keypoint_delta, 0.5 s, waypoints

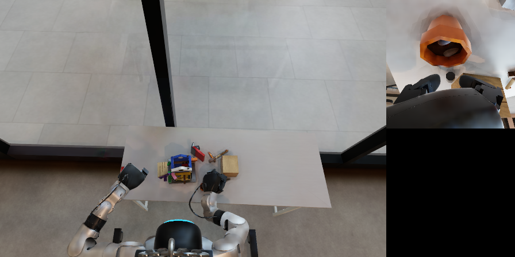R 146 1087 274, 62 76 19, -29 0 96, 30, tips -21 68 129, -22 104 123, -51 43 53. L -219 938 250, -11 96 26, 81 -6 58, 0, tips 18 80 120, 12 81 120, 47 33 51. Camera 1110, 1 89 45, 100 -2 0

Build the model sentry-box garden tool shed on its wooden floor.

R509511503499501491496502502t500501500 Lt500500500i500500500
